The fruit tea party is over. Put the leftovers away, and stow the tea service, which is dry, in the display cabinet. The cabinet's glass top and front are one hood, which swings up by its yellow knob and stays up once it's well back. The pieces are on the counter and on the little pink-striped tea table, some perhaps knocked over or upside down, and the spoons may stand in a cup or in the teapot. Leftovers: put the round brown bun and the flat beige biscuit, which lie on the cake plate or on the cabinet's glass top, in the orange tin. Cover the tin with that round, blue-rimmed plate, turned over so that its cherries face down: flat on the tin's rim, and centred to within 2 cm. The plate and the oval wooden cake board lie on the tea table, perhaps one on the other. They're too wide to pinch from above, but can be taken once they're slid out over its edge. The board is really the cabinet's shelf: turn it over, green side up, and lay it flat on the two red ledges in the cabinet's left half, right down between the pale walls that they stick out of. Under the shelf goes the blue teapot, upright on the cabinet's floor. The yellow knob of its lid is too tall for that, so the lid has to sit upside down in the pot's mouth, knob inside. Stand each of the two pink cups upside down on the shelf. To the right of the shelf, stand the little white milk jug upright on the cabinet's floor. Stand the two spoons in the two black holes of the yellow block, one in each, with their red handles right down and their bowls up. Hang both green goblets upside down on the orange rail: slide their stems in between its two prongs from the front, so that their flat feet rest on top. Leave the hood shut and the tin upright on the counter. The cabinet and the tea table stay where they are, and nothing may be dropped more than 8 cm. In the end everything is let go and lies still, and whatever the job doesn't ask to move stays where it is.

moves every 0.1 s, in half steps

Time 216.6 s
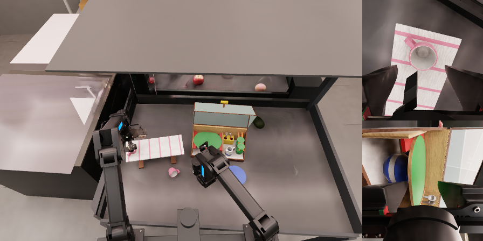C555 R530772397526522594503402522058 L423755386500600500463500593071

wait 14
R495500490 L498512500
R489500477 L498524500500502500500
R486500461 L498532502500506500500
R484496453 L498534502502508502500
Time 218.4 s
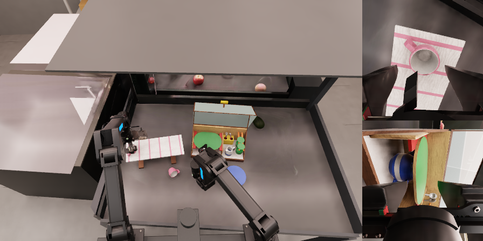C555 R528772392526522594502403523058 L423759386500600500465500594071

R490484465 L498534502502508502500
R495472480 L496536502
R502456492 L496536500
R500448492 L498532500
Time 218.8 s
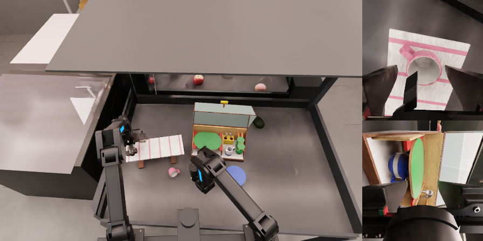C555 R527767388526522594502403522058 L423765386500600500467500594071

R518460501490498497500 L498516502
R535476512480494493500 L498504504
R543494518470488492500 L496500504502500500466
R537498516464482492500 L496500504502500500466
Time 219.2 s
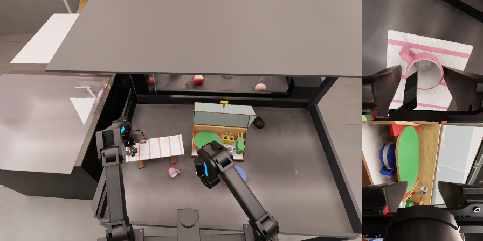C555 R533762390523533592498406534058 L423767386500600500467500594054

R521496511464476494513 L498500502502500500479
R512496509464474496513 L500500502500500500489
R504494504464472500508 L500500500500500500489
R498492502466472502500 L500500500500500500489
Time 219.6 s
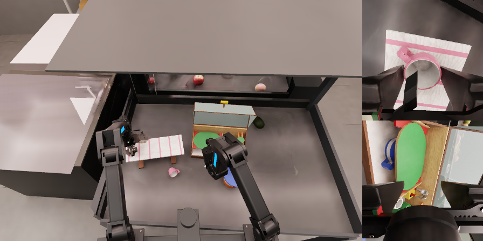C555 R536759392510552585492415552071 L423767386500600501467499594049

R490486497468472504500 L500486500
R484484493468470504500 L500474498
R478476491470470506500 L500464498504504500490
R477472487470470508500 L502460502508506498490
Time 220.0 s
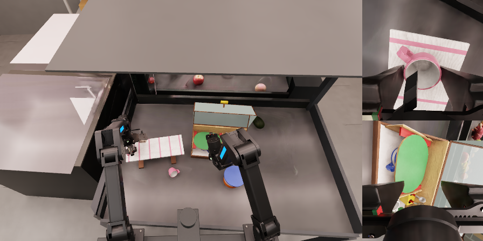C555 R533754392493567574485426565071 L423763386500600501468499595049

R471466484470470508500 L506468504516510495490
R469460484472468509500 L508476504522512493490
R465454480471468511500 L518474507531518490490
R465450476471468511500 L528470509537522490490
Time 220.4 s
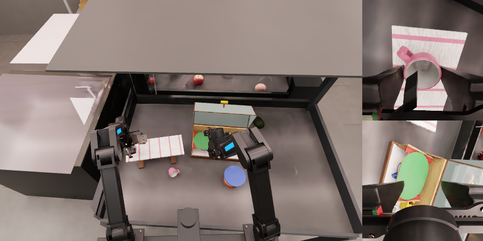C555 R527746389476577558476437574071 L425759384506599513476488596049

R463444472474468509500 L542466508539524488490
R464440470474468509500 L552464509541524488490
R466438466472470509500 L564464505541524488490
R470436464472470509500 L568464506541524488490
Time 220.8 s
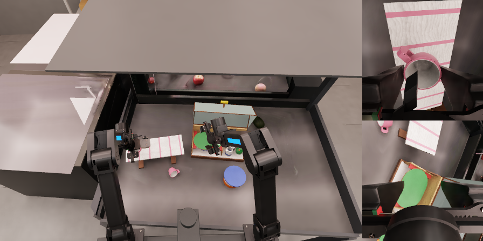C555 R521734384461583539465447578071 L435755382517593533488469594049

R481458473480480505500 L546472510528516491490
R482460471480482505500 L548470507528516491490
R480452469476478505500 L560468499533516490490
R481454477482482505500 L554472501526514491490
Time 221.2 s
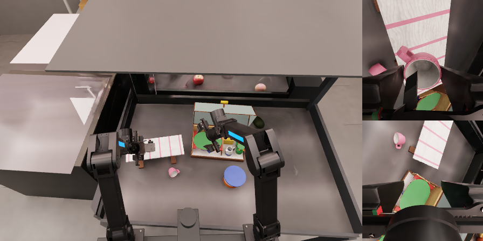C555 R517726380454586523457457579071 L444751381526585545495454589049

R485458475482484503500 L558470505528514491490
R486460469478482503500 L562468499530516492490
R483464473480484503500 L556470499526514491490
R483474473476484501500 L562466499529516489490
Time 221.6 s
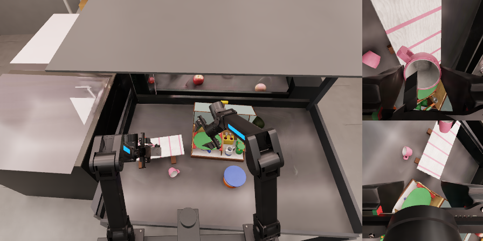C555 R514719376452587508450465579071 L455748379535576554501442581049

R483476473474484501500 L566466497531514490490
R485478473476486501500 L566468496529514489490
R487486475476486501500 L568464498529514489490
R487496479476486499500 L568462496531514488490
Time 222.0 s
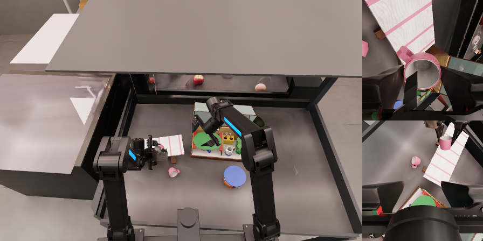C555 R511716373452587491443476578071 L467744377544565561505430571049

R487498481478488499500 L566464496529512489490
R489504483480490499500 L566466494529514488490
R489510487482490499500 L571468490529514488490
R489512489484492497500 L565470489525512487490
